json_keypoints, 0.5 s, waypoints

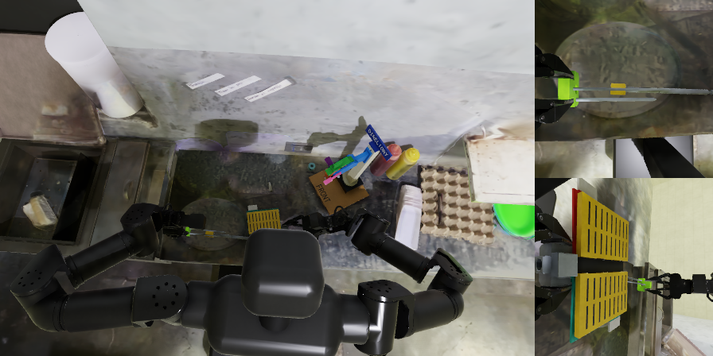R 243 -36 146, -19 88 -44, 98 20 -3, 48. L 236 334 128, 3 -16 -99, -100 0 -3, 24. Camera 37 29 1284, 34 2 -94, 8 -100 1
{"right": {"points": [266.0, -141.0, 198.1, 209.6, -42.3, 146.8, 276.1, -28.8, 144.6]}, "left": {"points": [232.4, 353.2, 246.5, 213.8, 334.2, 127.5, 257.5, 334.3, 128.6]}}

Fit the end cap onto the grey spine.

{"right": {"points": [264.2, -153.7, 200.4, 238.4, -48.5, 147.5, 261.6, -45.4, 147.4]}, "left": {"points": [252.4, 329.2, 257.1, 246.4, 308.2, 138.6, 266.4, 307.2, 139.5]}}
